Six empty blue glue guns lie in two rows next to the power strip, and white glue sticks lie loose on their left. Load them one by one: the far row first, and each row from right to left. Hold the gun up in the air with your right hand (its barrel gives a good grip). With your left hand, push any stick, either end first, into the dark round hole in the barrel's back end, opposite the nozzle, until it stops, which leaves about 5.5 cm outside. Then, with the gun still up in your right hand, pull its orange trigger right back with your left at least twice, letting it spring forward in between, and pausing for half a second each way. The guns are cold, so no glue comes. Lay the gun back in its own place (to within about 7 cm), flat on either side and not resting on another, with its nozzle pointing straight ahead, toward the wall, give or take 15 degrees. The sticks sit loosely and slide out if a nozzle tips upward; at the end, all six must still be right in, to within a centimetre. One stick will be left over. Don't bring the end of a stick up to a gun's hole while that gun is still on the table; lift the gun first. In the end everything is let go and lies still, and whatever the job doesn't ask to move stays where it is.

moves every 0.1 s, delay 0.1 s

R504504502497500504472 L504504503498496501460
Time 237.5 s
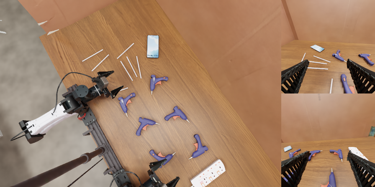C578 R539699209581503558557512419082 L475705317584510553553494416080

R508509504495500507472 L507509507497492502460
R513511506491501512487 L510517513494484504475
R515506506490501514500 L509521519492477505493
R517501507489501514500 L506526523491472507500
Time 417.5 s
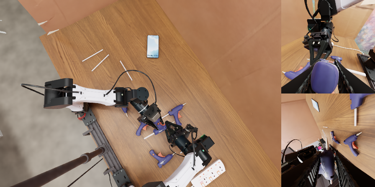C578 R535708259445544571497584445030 L527696256567524429431484429031

L502499502500498499487
L502499502
hold
hold
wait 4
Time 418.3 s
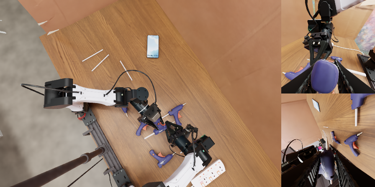C578 R535708259445544571497584446030 L527695256567523429431484429031

hold
hold
hold
R500502500
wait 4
L500501501500500501540
L500501501500500501540
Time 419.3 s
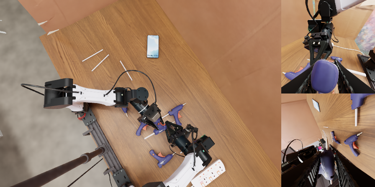C578 R535708258445545570497583445030 L528695256569523431432485428046

L498502499500501501526
R500496502503501502490 L496502497499503501500
R499495502503501502490 L496502496499503501500
R499495502503501503490 L496502496499503501500
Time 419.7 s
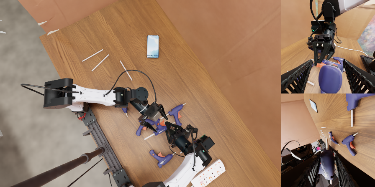C578 R535710258445547569498582443030 L529695257570523433434486426072

R499494503503500502490 L496501496499503501500
R500495503503500501490 L496502496499503501500
R501496502 L488499506
R501498501 L480496516
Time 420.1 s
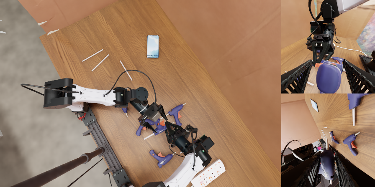C578 R535709258445544570496583445030 L527695258569523431433484428072

L473493526500498501500
L469493528501496500500
L471496524501495500500
L476501522501489502500
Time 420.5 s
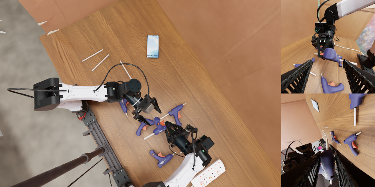C578 R535708258445544571496583445030 L519690267572523435437483424072

L481507521500484504500
L486512523499478506472
L491516527499473508472
R501504509497501497490 L494521530498471509487
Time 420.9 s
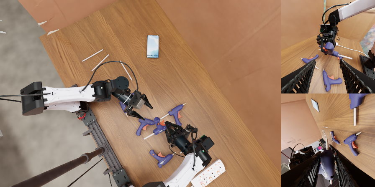C578 R535708258445544571496583445030 L512690271581524447450483415045

R501509517493501495490 L495523531498469509500
R499515526485503494490 L496525531498469509500
R497519531479505493490 L496526530498469509500
R501522535475507491490 L496526531498468509500
